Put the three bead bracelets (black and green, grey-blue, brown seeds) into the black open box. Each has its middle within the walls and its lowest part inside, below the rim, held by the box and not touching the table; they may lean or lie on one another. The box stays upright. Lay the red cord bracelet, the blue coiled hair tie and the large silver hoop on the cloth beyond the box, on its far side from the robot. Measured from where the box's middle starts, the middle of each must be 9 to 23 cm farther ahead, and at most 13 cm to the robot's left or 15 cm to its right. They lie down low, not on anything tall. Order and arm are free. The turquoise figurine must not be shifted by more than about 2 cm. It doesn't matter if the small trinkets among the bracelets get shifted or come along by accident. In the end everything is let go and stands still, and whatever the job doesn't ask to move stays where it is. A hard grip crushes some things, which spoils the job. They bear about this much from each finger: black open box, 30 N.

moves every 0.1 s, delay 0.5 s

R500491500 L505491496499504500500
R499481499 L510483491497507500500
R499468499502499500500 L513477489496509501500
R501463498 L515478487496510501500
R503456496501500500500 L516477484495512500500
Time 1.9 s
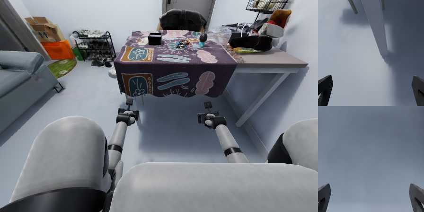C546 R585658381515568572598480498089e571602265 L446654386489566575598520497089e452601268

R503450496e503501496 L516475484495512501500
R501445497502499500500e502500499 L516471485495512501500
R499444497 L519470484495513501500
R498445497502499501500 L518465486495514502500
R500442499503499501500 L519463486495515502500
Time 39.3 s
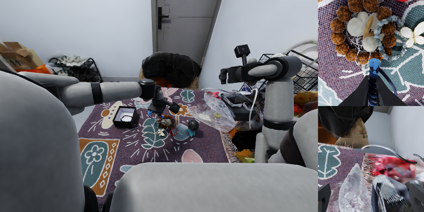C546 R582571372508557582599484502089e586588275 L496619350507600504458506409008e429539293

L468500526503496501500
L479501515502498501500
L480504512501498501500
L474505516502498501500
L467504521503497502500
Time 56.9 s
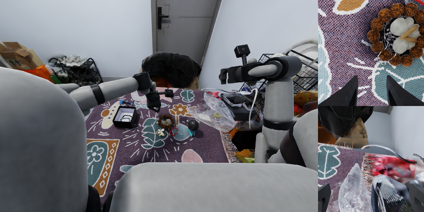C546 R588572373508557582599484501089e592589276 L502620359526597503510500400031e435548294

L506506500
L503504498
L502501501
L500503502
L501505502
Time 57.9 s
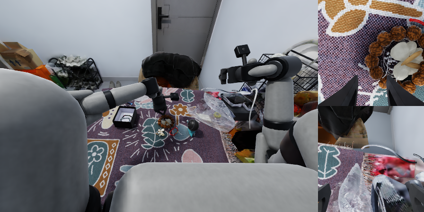C546 R588572373508557582599484501089e592589276 L509626359527596503511500401031e440555296

hold
L502507500
L505516501
L507520499
L507517499
L505509500
L503505500
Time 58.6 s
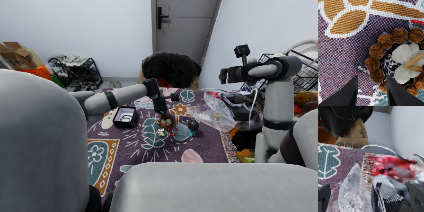C546 R588572373508557582599484501089e592589276 L509628360527596503511500401031e441556297

L501502500
hold
L501500499500501500494
L501500499500501500494
L500500499500500500488
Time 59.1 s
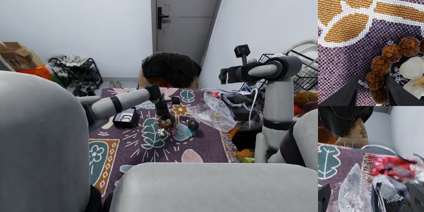C546 R588572373508557582599484501089e592589276 L511634361528596503512500401032e444560297

L499500499500500500488
L499499500500500500488
L500500499500500500490
L501499499500500500494
L500500499500500500494
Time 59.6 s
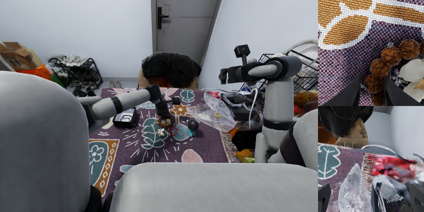C546 R588572373508557582599484501089e592589276 L512635361528596503511500401024e444560297

L500492499500500500494
L500483499500500500504
L500467500
L499455501
L500456501
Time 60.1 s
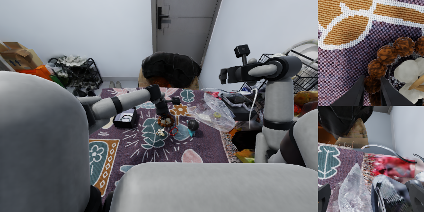C546 R588572373508557582599484501089e592589276 L512635361528596504511501401017e444560297

L500464501
L499480500
L500490500
L500496499
L501497498
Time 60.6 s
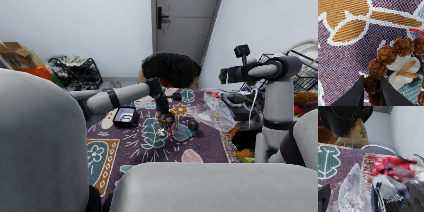C546 R588572373508557582599484501089e592589276 L512624360527596504510501401017e442555298

L501497498
L500497498
L500498499
L500498500
L501498500
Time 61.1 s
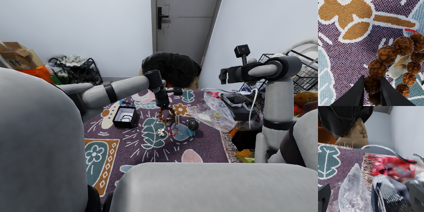C546 R588572373508557582599484501089e592589276 L512617361527596505510502401017e441551298

L501498500
hold
hold
hold
L492496500500499501500
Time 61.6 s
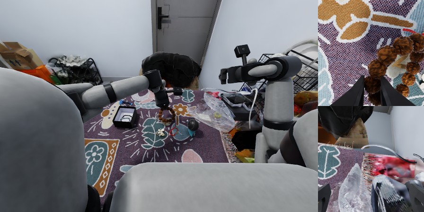C546 R588572373508557582599484501089e592589276 L512617360527596503511501401017e441551298

L484492500
L472488501499497503500
L465486501499497504500
L464484501500497504500
L463484501500497503500
L467487500500497503500
L466489501500497503500
L465489500499497503500
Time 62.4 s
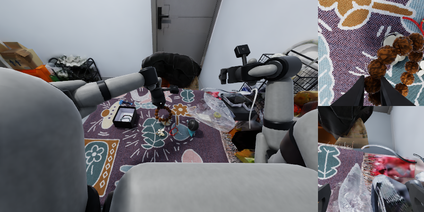C546 R588572373508557582599484501089e592589276 L505614360525597503513499401017e437547296

L463489501499497504500
L463491501500497504500
L463494500500498503500
L462496499500498502500
L462497500500497502500
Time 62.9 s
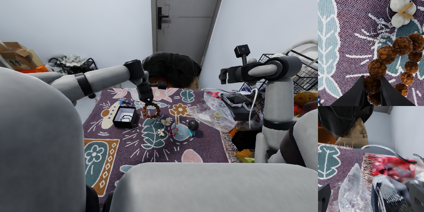C546 R588572373508557582599484501089e592589276 L488607360520598503518499402017e430539291

L461500500500497503500
L463502499499498503500
L462508500499497503500
L464515500499497503500
L477527499
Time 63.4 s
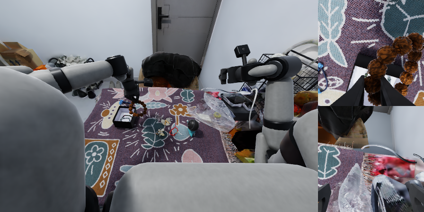C546 R588572373508557582599484501089e592589276 L470604360515599503522500403017e424533284

L490531500
L497528501
L500522501
L498519501
L498516502
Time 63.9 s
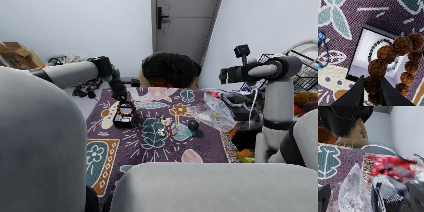C546 R588572373508557582599484501089e592589276 L454606360511599502526499404017e421531280

L497514502
L497512501
L497511501
L498511501
L498512501
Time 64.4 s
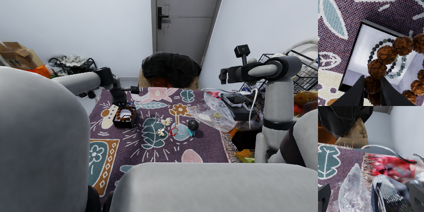C546 R588572373508557582599484501089e592589276 L453616360511599502527499404017e421536281

L498511500
L499508500501501501514
L499506500501501501510
L499504501501501501506
L498503501
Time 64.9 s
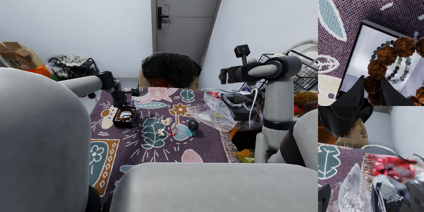C546 R588572373508557582599484501089e592589276 L453620360511599502527499404017e421538281

L498503502
L498503502
L498502501
hold
hold
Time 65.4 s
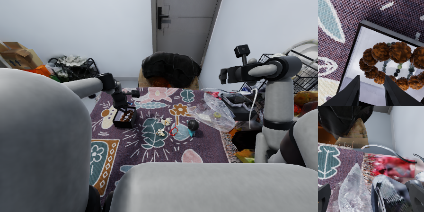C546 R588572373508557582599484501089e592589276 L453622360511599502527499404027e421539281

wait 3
L500491499
L500483499
L508477496500500499495
L514473495500500499495
L527484490499500497500
L534496486499500497500
L533501486
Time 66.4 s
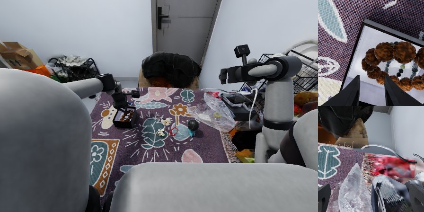C546 R588572373508557582599484501089e592589276 L453622361510599503526501403027e421539281

L535502486499501497500
L536501486500501496500
L536502485499501497500
L537504484499501497500
L539503485500501497500
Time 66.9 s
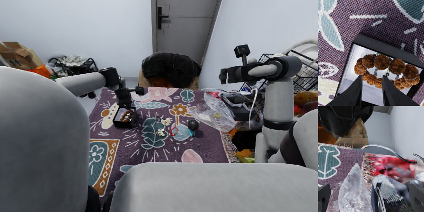C546 R588572373508557582599484501089e592589276 L462615357511599505526502404022e421536281

L538502484499501497500
L537502484498501497500
L537502485499500497500
L537502484499501497500
L538502483499501496500
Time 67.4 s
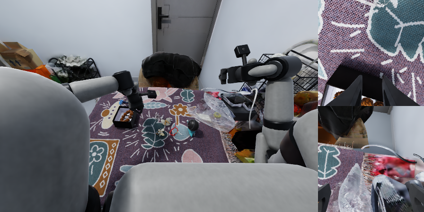C546 R588572373508557582599484501089e592589276 L478616352515599506525502403022e424540284

L538502484499501497500
L538502483499501497500
L536502485500501497500
L532504485499501497500
L527505487498501497500
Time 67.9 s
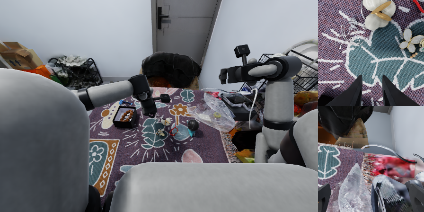C546 R588572373508557582599484501089e592589276 L495617346518598507525502403022e429548288

L518502491
L511505494
L508509496e506500504
L508511496e506499504
L507507497
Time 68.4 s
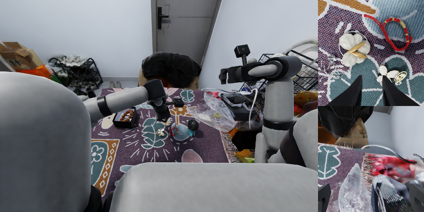C546 R588572373508557582599484501089e592589276 L511619340522597507524502403022e436557292

L507502499
L505503499
L503505499
L503507498
L503506498
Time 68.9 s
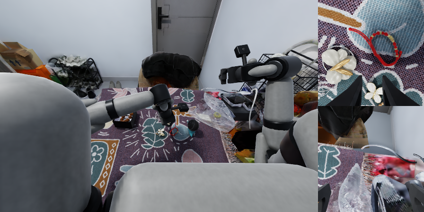C546 R588572373508557582599484501089e592589276 L516624337523597506524500403022e439560294

L502503499e501494502
Le500493502
L500498499
L500497501
L500497500
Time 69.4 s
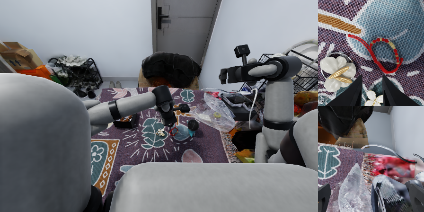C546 R588572373508557582599484501089e592589276 L518626337524597506524500403022e441562294

L500497500
L500498500
hold
hold
hold
hold
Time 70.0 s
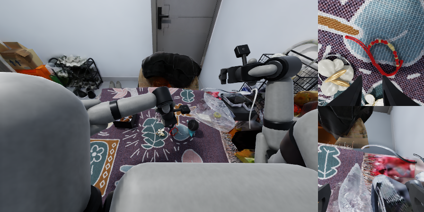C546 R588572373508557582599484501089e592589276 L518628337524597506523500403022e441561294

hold
L501505499501496498500
L502510499501493496500
L504517496500493496500
L505519495500494497500
L505518499500496499500
L506518501e506504501
L503512503e504497503
L502505500
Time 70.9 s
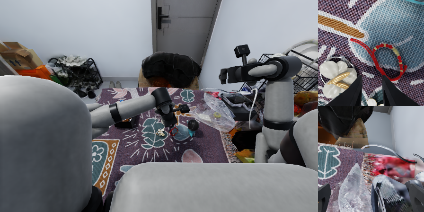C546 R588572373508557582599484501089e592589276 L519629338526596509529501404022e441565293

L501503500
L501503500
L501503500501500500494
L501503500501500500494
L501503499500500500489
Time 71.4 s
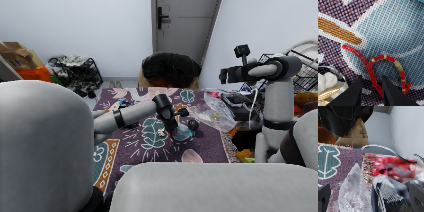C546 R588572373508557582599484501089e592589276 L521636338528596510533500406022e443570291

L500503498500500500490
L499503498499500500493
L499502497499500500495
L499502497499500500495
L499502497
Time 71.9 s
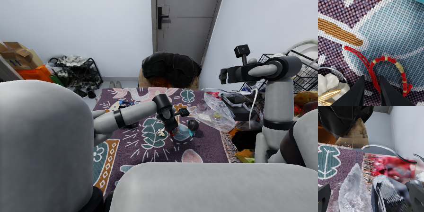C546 R582571372508557582599484502089e586588275 L515635337528595511533501406014e437569291

L500502498
L500502498
L499495497499500500504
L499487497
L499472498
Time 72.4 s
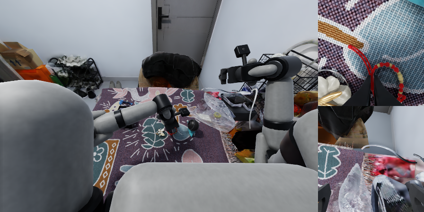C546 R582571372508557582599484502089e586588275 L516635338528595511533501406003e437569291

L500459502e496478509
L500458507e496476510
L498464510504500501500
L499478506
L499489504
L499493504
L499493504
